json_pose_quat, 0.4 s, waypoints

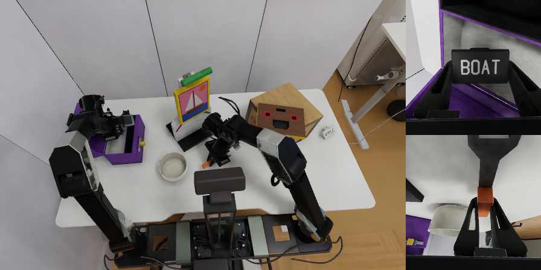R 260 16 42, -13 38 -92, -88 -47 -7, 16. L 417 399 91, 50 1 -87, -85 -20 -49, 66. Camera -85 49 829, 52 -1 -86, -5 -100 -2
{"right": {"position": [0.260, 0.016, 0.042], "rotation": [0.133, -0.843, 0.498, 0.155], "gripper": 0.016}, "left": {"position": [0.417, 0.399, 0.091], "rotation": [0.168, -0.748, 0.611, -0.195], "gripper": 0.066}}

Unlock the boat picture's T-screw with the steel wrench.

{"right": {"position": [0.279, 0.057, 0.087], "rotation": [0.266, -0.900, 0.343, -0.023], "gripper": 0.000}, "left": {"position": [0.418, 0.399, 0.092], "rotation": [0.167, -0.749, 0.611, -0.195], "gripper": 0.024}}
